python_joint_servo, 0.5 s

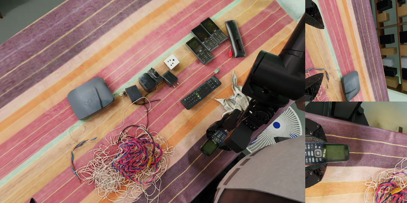R joints -84 -48 137 -144 -54 40 -16, 117 -79 41, -4 42 -91, 100 9 0, 44. L joints 13 16 46 -131 -18 54 -81, 371 454 219, 74 -29 -60, -38 -93 -1, 92. Camera 233 114 771, 19 -16 -97, -66 -75 0
right.servo_j([-1.472, -0.846, 2.392, -2.514, -0.948, 0.697, -0.285])
right.gripper.move(0.044)
left.servo_j([0.229, 0.283, 0.804, -2.285, -0.316, 0.938, -1.407])
left.gripper.move(0.092)

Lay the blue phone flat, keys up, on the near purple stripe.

right.servo_j([-1.440, -0.828, 2.399, -2.476, -0.927, 0.679, -0.286])
right.gripper.move(0.032)
